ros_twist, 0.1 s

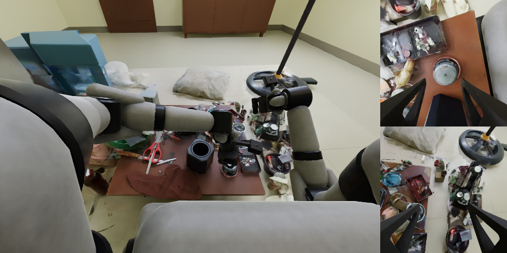R 594 -276 179, 74 -11 -66, 1 -98 18, 89. L 375 -105 75, -4 -29 -96, -96 28 -5, 64. Base. Camera 66 62 578, 70 0 -72, 0 -100 1

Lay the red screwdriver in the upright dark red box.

right_twist: {linear: {x: 0.000, y: 0.000, z: 0.000}, angular: {x: 0.00, y: 0.00, z: 0.00}}
right_gripper: {position: 0.089}
left_twist: {linear: {x: 0.051, y: 0.202, z: 0.113}, angular: {x: 0.03, y: -0.05, z: 0.03}}
left_gripper: {position: 0.026}
cmd_vel: {linear: {x: 0.000, y: 0.000}, angular: {z: 0.00}}
